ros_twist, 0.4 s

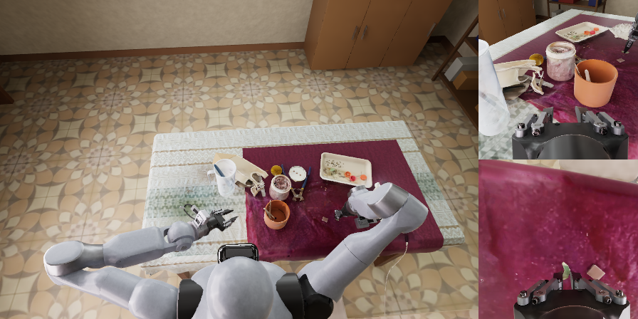R 370 -491 25, 17 3 -99, -18 98 0, 12. L 368 1 148, 47 -67 -57, -82 -57 0, 35. Camera -97 5 1281, 55 -3 -83, -7 -100 0

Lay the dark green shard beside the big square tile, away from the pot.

right_twist: {linear: {x: 0.001, y: 0.000, z: -0.016}, angular: {x: 0.00, y: 0.00, z: 0.00}}
right_gripper: {position: 0.000}
left_twist: {linear: {x: 0.000, y: 0.000, z: 0.000}, angular: {x: 0.00, y: 0.00, z: 0.00}}
left_gripper: {position: 0.036}
